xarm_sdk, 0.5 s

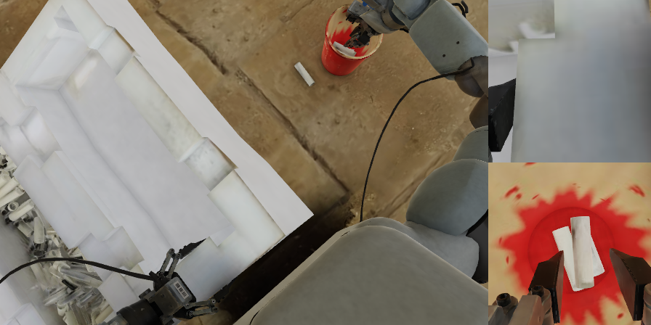R 430 -605 100, 31 11 -94, 33 -94 0, 36. L 179 54 492, -2 -92 -40, -100 3 -2, 82. Camera 143 30 1331, 16 -14 -98, -65 -76 0
right.set_servo_cartesian([430.4, -605.0, 99.9, -179.7, -19.4, 19.3])
right.set_gripper_position(303)
left.set_servo_cartesian([179.2, 54.2, 492.5, -177.0, -66.3, -94.4])
left.set_gripper_position(688)

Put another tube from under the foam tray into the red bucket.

right.set_servo_cartesian([424.9, -607.8, 200.1, -180.5, -26.6, 20.2])
right.set_gripper_position(299)
left.set_servo_cartesian([179.3, 54.2, 492.4, -176.9, -66.2, -94.4])
left.set_gripper_position(597)
